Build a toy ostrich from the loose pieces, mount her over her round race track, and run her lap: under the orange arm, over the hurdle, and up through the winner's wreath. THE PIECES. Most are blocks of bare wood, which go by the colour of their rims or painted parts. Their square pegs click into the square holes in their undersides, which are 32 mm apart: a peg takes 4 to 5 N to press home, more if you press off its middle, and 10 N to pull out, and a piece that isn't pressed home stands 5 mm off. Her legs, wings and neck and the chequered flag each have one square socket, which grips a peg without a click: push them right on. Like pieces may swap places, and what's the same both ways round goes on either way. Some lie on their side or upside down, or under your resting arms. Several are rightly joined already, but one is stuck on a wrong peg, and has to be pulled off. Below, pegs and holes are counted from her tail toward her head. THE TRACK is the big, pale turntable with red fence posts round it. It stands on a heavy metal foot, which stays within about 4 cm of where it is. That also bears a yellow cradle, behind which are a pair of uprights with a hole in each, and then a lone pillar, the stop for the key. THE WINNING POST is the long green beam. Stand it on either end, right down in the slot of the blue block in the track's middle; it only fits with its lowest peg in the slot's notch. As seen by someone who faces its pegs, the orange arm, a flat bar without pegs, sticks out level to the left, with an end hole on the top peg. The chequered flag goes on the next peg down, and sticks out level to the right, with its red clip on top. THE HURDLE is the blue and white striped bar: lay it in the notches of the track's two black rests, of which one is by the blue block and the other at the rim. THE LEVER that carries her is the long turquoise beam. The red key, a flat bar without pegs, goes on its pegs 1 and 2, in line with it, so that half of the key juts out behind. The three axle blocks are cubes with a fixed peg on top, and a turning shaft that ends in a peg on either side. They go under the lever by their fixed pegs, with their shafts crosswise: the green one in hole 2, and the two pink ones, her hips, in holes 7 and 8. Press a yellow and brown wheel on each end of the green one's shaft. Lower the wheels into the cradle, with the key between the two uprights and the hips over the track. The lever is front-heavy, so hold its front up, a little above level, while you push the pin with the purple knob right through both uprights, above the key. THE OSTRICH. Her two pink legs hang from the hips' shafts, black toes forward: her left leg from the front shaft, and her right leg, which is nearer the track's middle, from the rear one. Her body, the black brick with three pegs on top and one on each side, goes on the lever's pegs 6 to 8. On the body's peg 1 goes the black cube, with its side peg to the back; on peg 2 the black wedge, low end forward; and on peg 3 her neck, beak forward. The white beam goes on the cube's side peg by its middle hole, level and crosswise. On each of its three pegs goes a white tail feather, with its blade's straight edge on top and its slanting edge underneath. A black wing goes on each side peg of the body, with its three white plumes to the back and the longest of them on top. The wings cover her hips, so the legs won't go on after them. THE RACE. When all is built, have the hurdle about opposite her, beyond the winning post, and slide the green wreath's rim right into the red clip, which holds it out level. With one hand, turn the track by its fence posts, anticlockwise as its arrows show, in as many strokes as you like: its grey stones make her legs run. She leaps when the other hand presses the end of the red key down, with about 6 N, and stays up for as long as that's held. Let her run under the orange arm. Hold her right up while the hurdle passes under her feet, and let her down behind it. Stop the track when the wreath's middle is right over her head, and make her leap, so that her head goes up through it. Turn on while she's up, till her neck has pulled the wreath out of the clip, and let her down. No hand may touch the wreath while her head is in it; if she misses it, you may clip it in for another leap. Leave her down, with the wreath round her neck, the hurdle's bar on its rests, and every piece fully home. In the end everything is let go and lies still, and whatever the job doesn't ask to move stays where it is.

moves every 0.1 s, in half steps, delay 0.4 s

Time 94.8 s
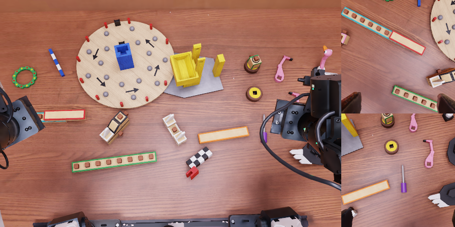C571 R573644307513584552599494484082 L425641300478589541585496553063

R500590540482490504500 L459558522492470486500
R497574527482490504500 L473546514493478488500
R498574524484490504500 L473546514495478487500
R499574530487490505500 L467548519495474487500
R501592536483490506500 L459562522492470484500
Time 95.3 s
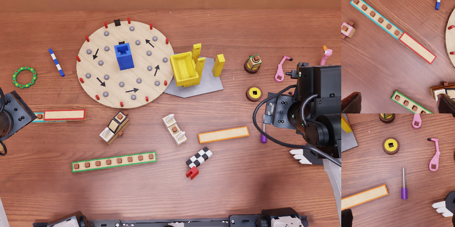C571 R574656315513587547599493486082 L418648303477591534575495565063

R498576522483492506500 L471550515492478486500
R498574522483490506500 L471550515494478485500
R499576530486490508500 L465552520497476486500
R501592536484490508500 L455564523494470483500
R500576517483490506500 L473554512492478486500
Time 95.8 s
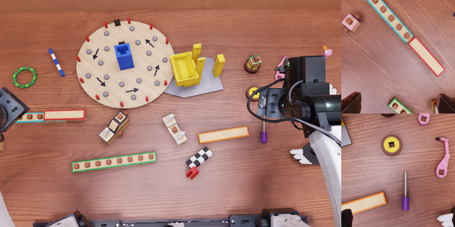C571 R574669322511591540599492491082 L410658307479594525563494577063

R499572520486490508500 L470548518495478487500
R501574530488488509500 L460544526500474487500
R501592536485488510500 L448552532499470485500
R501594536482488509500 L445554536497468486500
R498588541486488509500 L443548541500468487500
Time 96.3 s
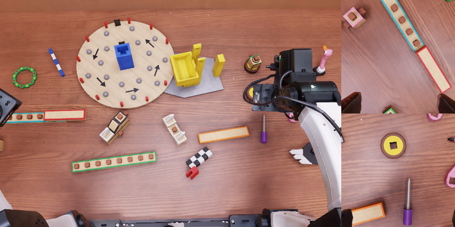C571 R575679329509593536600492494082 L403666310482596519552493585063

R500578551491488510500 L441548542500468489500
R500546540497490510500 L457532529502476493500
R500540534497490510500 L459534528501476491500
R499542530499492509500 L453536533501474491500
R498556535497492510500 L441550537498470488500
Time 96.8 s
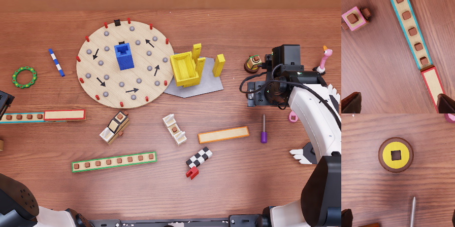C571 R575697337506596527600494499082 L393680315488599509534495594063

R500546522497494508500 L459542526498476490500
R497536516498494507500 L460542526498476490500
R496528517501494508500 L456542530498474490500
R493534515501494508500 L448552532498472488500
R493532511498496507500 L461546521496478491500
